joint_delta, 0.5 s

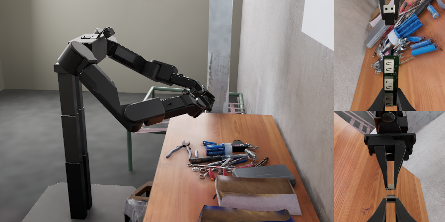R joints -50 17 45 -65 20 46 -30, 553 21 175, 19 95 -26, 71 5 70, 9. L joints 54 -27 -60 53 -14 -30 42, 591 98 132, 31 -92 -25, -69 -4 -72, 12. Camera 583 -1760 794, -11 93 -34, 99 11 0

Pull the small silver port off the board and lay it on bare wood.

R511509493477498494506491 L498484503482500494501488
